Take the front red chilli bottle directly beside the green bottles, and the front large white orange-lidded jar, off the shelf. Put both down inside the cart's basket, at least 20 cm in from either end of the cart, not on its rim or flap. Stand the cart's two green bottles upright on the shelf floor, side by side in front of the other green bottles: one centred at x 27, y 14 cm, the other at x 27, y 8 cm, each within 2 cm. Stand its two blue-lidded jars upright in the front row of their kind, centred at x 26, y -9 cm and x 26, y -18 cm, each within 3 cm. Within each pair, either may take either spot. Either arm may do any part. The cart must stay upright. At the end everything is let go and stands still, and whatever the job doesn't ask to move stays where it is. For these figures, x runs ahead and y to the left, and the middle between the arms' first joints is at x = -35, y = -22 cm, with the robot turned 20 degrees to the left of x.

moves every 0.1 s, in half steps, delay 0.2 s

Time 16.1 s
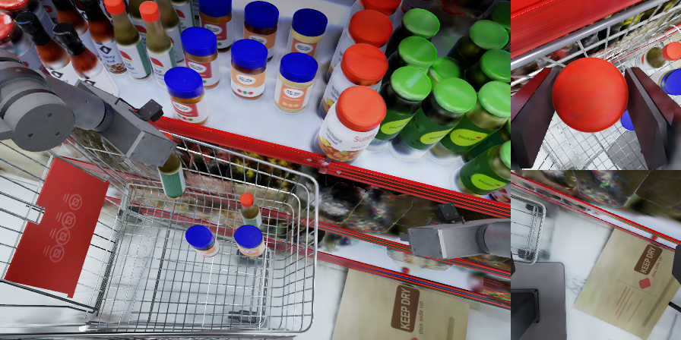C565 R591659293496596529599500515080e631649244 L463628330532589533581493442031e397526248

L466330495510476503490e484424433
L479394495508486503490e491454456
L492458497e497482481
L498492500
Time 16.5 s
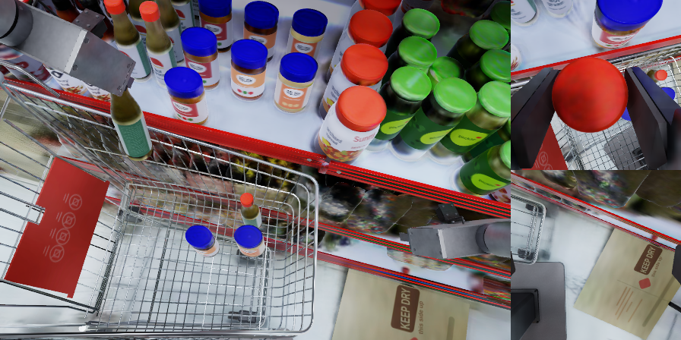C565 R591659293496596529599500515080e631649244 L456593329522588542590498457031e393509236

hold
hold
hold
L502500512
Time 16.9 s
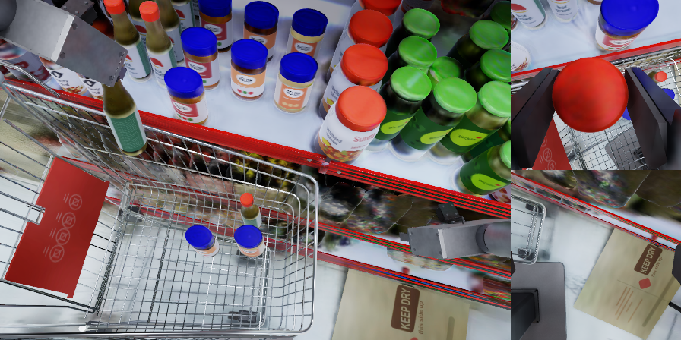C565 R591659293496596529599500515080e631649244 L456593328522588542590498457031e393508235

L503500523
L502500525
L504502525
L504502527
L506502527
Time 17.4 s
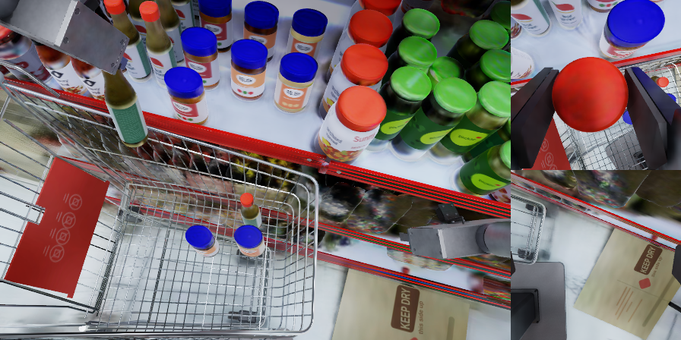C565 R591659293496596529599500515080e631649244 L456592334522588542590498457031e395511238

L506502525
L504502525
L504502525
L506502525
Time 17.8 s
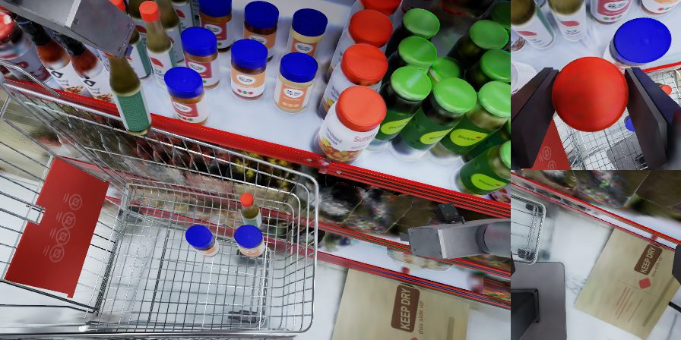C565 R591659293496596529599500515080e631649244 L456592339522588542590498457031e398515241

L506502525
L506502525
L506502527
L506502527
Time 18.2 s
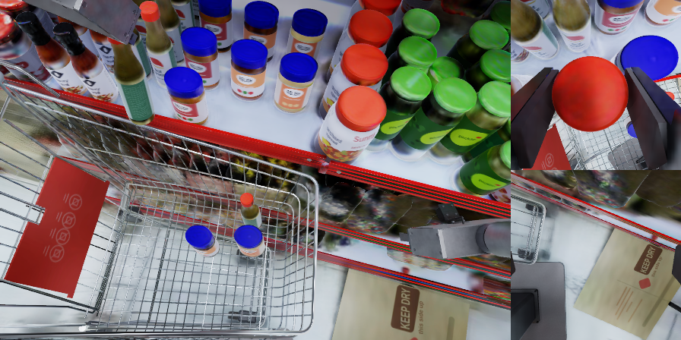C565 R591659293496596529599500515080e631649244 L457592346522588542590498457031e401519245

L506504525
L504504525
L504506525
L507508523
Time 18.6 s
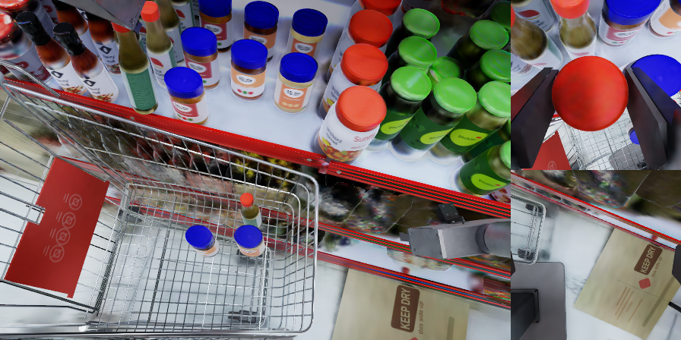C565 R591659293496596529599500515080e631649244 L458592350522588542590498457031e405524248

L505516519
L505522517
L503526509
L502528502
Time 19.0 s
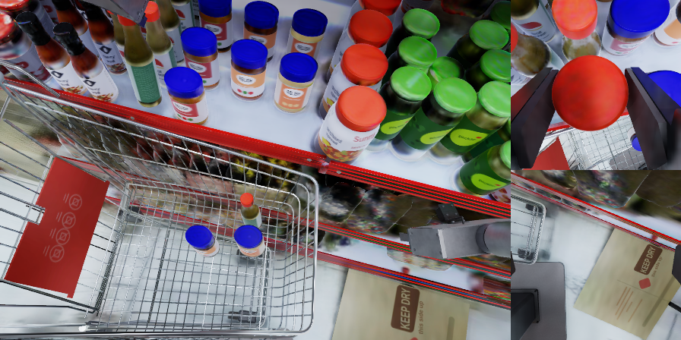C565 R591659293496596529599500515080e631649244 L458595355522588542590498457031e408528251

L500526500
L500526500
L498522500
L498518500
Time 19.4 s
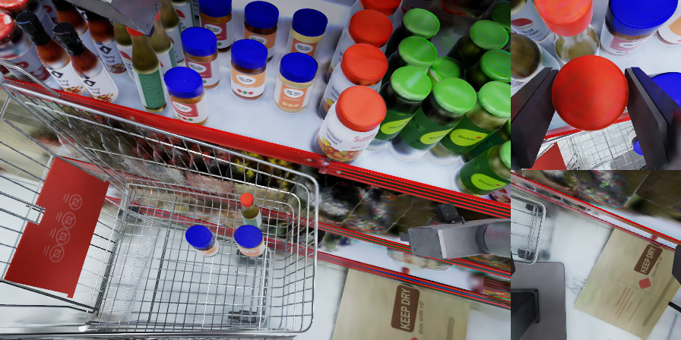C565 R591659293496596529599500515080e631649244 L459601355522588542590498457031e408531252

L498510500500500500515
L500502500500500500515
L500498500500500500505
hold
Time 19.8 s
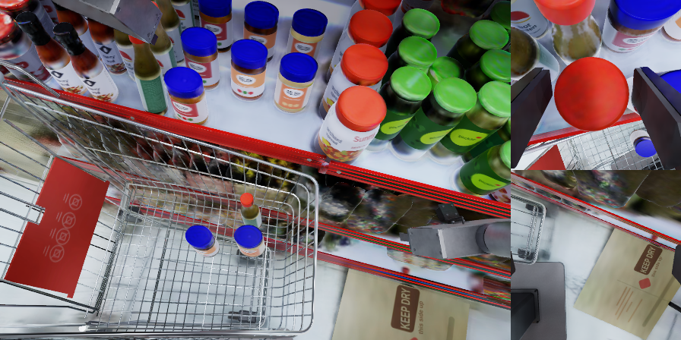C565 R591659293496596529599500515080e631649244 L459603355522588542590498457045e408531252

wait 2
L499492494
L496482489
L493474491
L493474491
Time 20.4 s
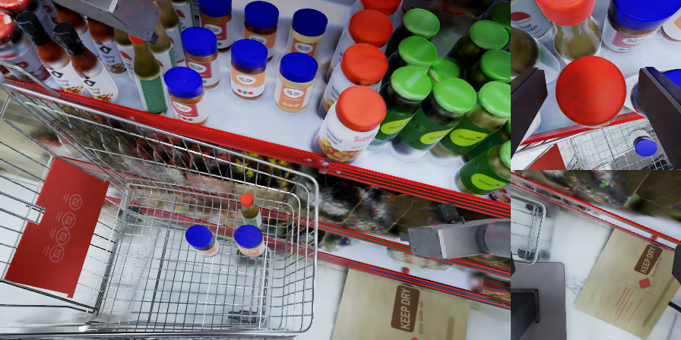C565 R591659293496596529599500515080e631649244 L459601354522588542590498457045e407530251

L493474491
L494476489
L494476489
L493474491
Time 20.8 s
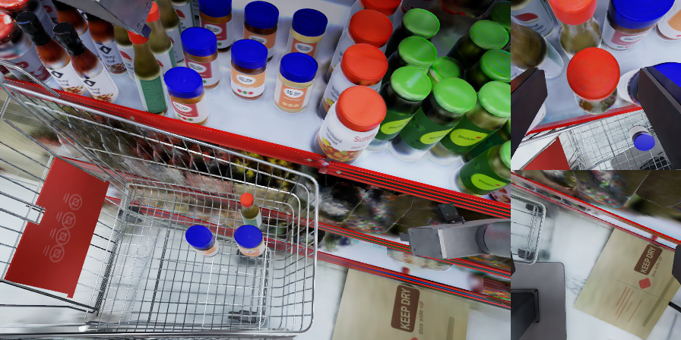C565 R591659293496596529599500515080e631649244 L457596352522588542590498457045e405526250

L493474491
L494476489
L495484493
L498494500
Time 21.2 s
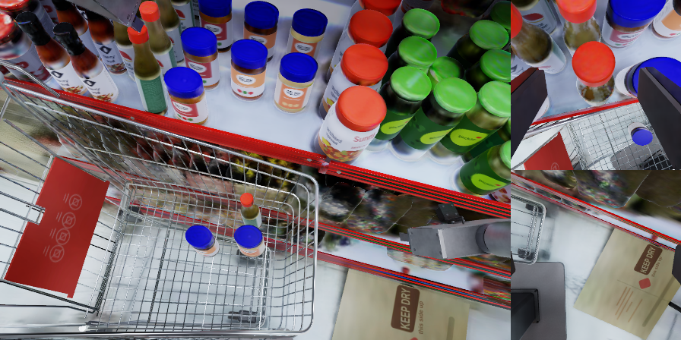C565 R591659293496596529599500515080e631649244 L456590350522588542590498457045e404523248

hold
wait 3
L464500500500502502500e474498498
L385502499501510506500e417496489
L331504492501514508500e376498479
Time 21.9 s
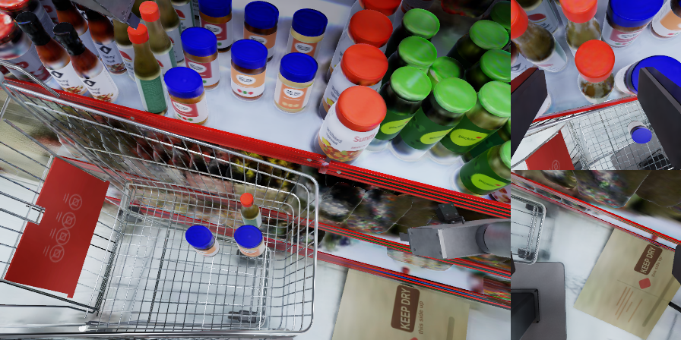C565 R591659293496596529599500515080e631649244 L450590349522588542589500454045e396522246

L358504490499508506500e396504480
L436500494e451502488
L486500498
hold
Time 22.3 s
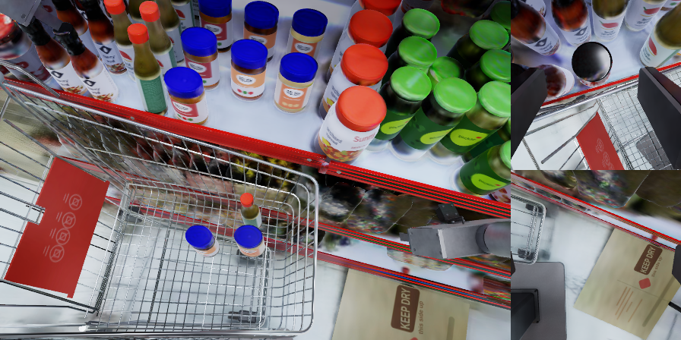C565 R591659293496596529599500515080e631649244 L427590348520589541586504450045e384522244

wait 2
L503510505
L507518507
L507522507
L507522507
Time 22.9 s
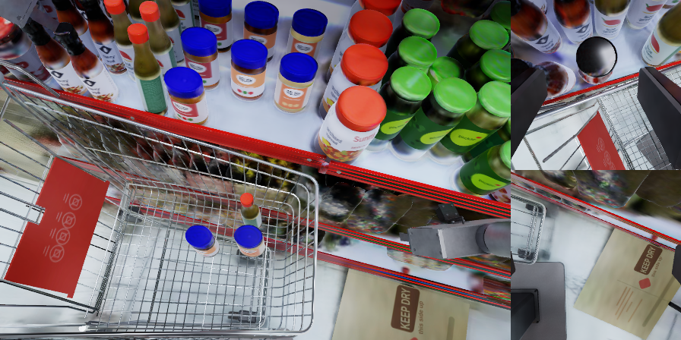C565 R591659293496596529599500515080e631649244 L428592349520589541586503449045e383523244

L507522509
L507522509500500498500
L507522507
L505522509
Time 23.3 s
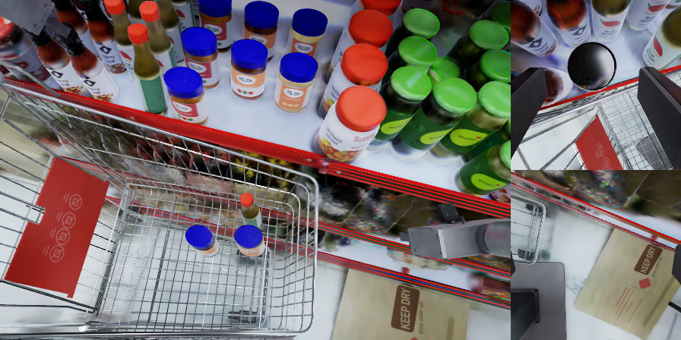C565 R591659293496596529599500515080e631649244 L430596351521589541586503449045e384525246

L505522509
L505522509
L505522509
L505522509
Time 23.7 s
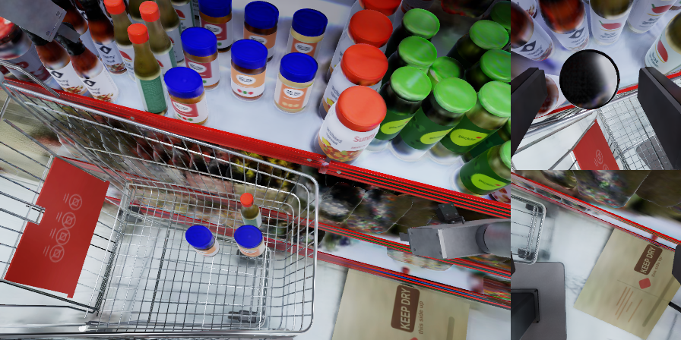C565 R591659293496596529599500515080e631649244 L431601352521589541586503450045e385528248

L503514505500502500493
L502506500500500500493
L500502500500500500485
L500500500500500500485
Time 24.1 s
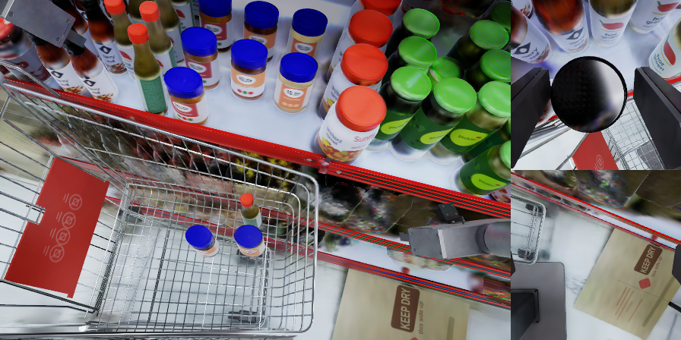C565 R591659293496596529599500515080e631649244 L431604354521589541586503449036e386530249

L500500500500500500485
L500500500500500500493
L500500500500500500493
L500488500500500500493
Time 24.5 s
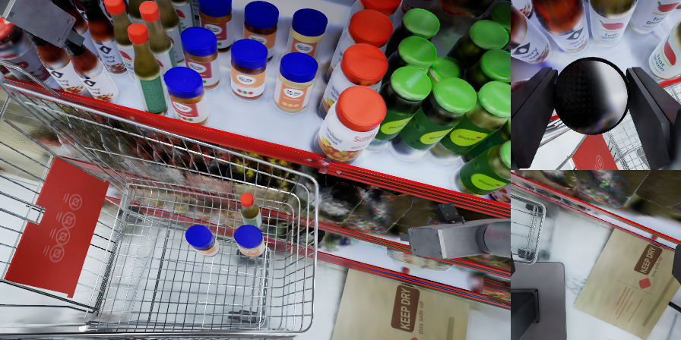C565 R591659293496596529599500515080e631649244 L431604354521589541586503449032e386530249

L500476500
L500474502
L502472502
L502472500
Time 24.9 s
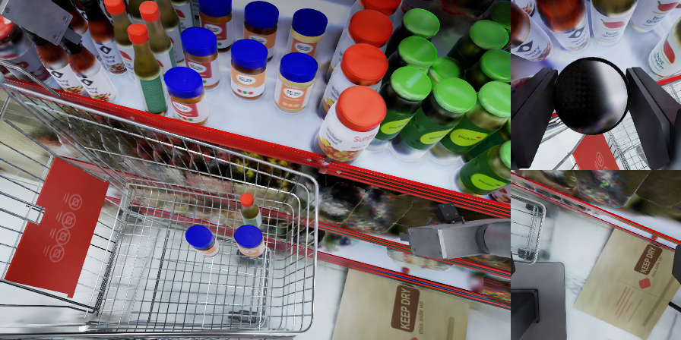C565 R591659293496596529599500515080e631649244 L431600353521589540586503450032e387529249

L500470500
L499474492500502500490
L500478486500504500490
L497486481502506500490
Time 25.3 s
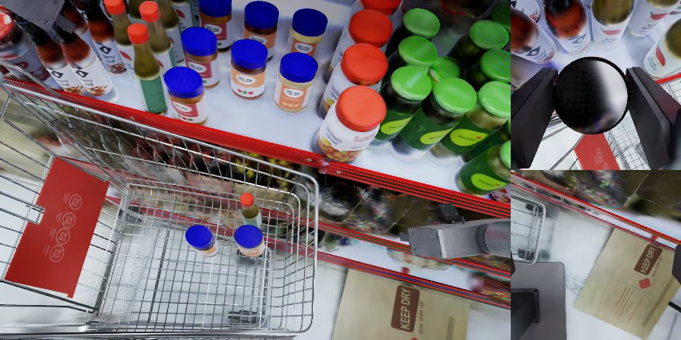C565 R591659293496596529599500515080e631649244 L432595352521589540586502448032e386527248

L495492477502508500490
L496496473500508500490
L496496475500506500490
L496496475500506500490
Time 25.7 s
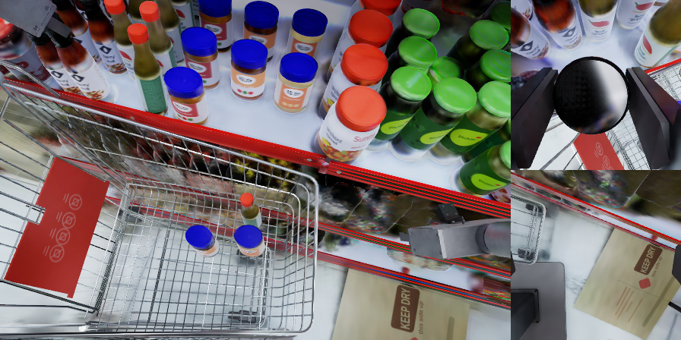C565 R591659293496596529599500515080e631649244 L431594348523589539583503444032e383524245

L496494475500508500490
L494494475500508500490
L496492475500506498490
L496490475500506498490
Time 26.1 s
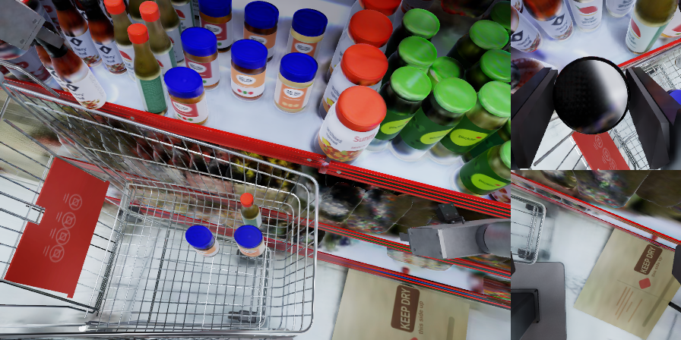C565 R591659293496596529599500515080e631649244 L431594342525589537580503440032e378522242

L495490477502508500490
L496492487
L498492488500504500490
L498490484
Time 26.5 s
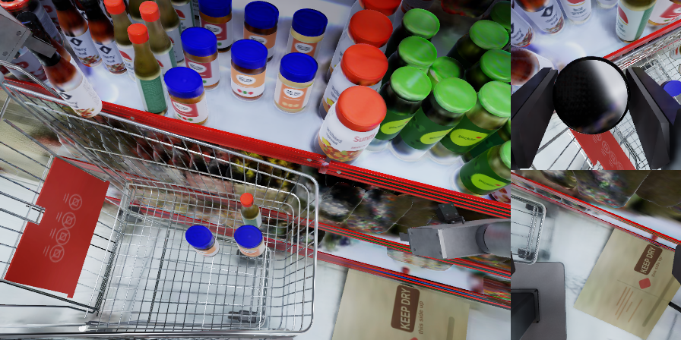C565 R591659293496596529599500515080e631649244 L430592337527589536577503436032e373521239

L498490486500504500490
L496488483500506500490
L497486481500506500490
L497484479500508500490
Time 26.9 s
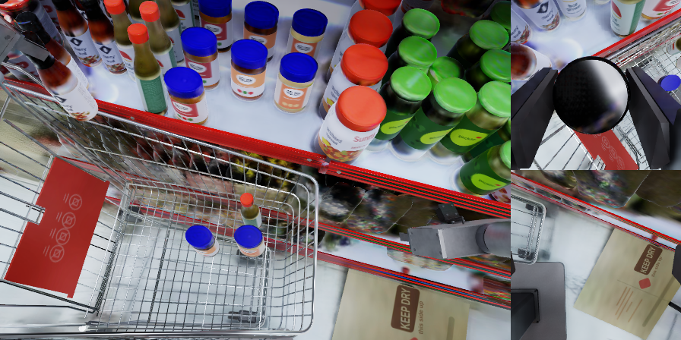C565 R591659293496596529599500515080e631649244 L429591334528589535574503433032e371520237

L497482477502508498490
L497482479502506498490
L495484479500506500490
L498490490
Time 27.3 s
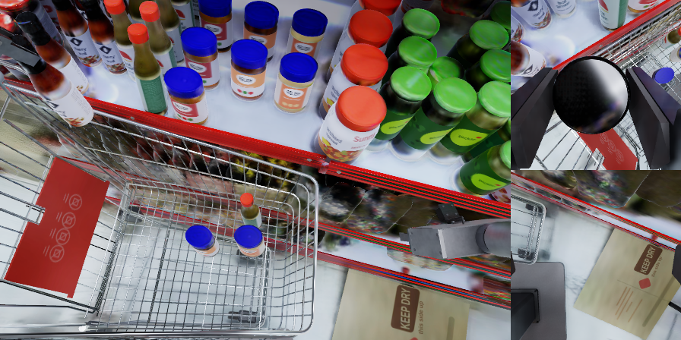C565 R591659293496596529599500515080e631649244 L429588329530589534571503429032e368519235

L498494498
hold
hold
hold
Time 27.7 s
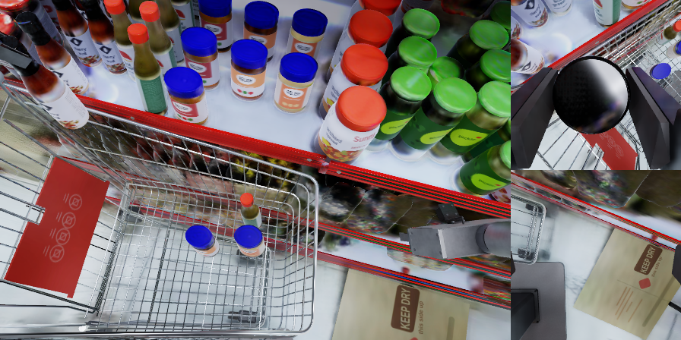C565 R591659293496596529599500515080e631649244 L429587328531589533570503428032e366520235

hold
L503522505500504500490e501510508
L514584512498514500490e500536528
L524664514496524499490e500572553
L534732501496530499490e500604567
L544774474494536497490e502630569
L550790441493540495490e504646563
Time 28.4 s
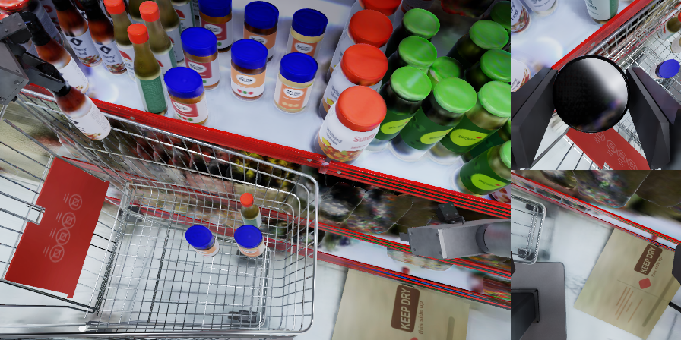C565 R591659293496596529599500515080e631649244 L435622331538588528553504415032e366536244

L551778415493536493490e507648550
L548742398495530493490e507636533
L539684403495524495490e507608519
L525610431497514495490e505568509
